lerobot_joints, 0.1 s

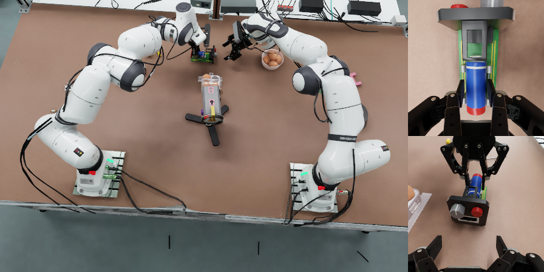R joints 19 64 8 -62 50 129 -107, 683 -55 45, -8 73 -68, 99 12 2, 88. L joints -33 57 3 -68 -12 134 66, 673 92 41, 8 -17 -98, -100 1 -8, 38. Camera -302 10 1276, 36 1 -93, 6 -100 1
{"right_j1.pos": 19.1, "right_j2.pos": 64.3, "right_j3.pos": 8.5, "right_j4.pos": -62.2, "right_j5.pos": 49.8, "right_j6.pos": 128.5, "right_j7.pos": -107.3, "right_grip.pos": 100, "left_j1.pos": -33.3, "left_j2.pos": 57.1, "left_j3.pos": 3.4, "left_j4.pos": -68.5, "left_j5.pos": -12.1, "left_j6.pos": 133.7, "left_j7.pos": 65.5, "left_grip.pos": 43}

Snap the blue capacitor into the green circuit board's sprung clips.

{"right_j1.pos": 20.6, "right_j2.pos": 55.5, "right_j3.pos": 8.0, "right_j4.pos": -73.7, "right_j5.pos": 51.6, "right_j6.pos": 135.6, "right_j7.pos": -103.6, "right_grip.pos": 100, "left_j1.pos": -26.8, "left_j2.pos": 56.8, "left_j3.pos": -2.9, "left_j4.pos": -69.6, "left_j5.pos": -18.4, "left_j6.pos": 133.6, "left_j7.pos": 73.4, "left_grip.pos": 43}
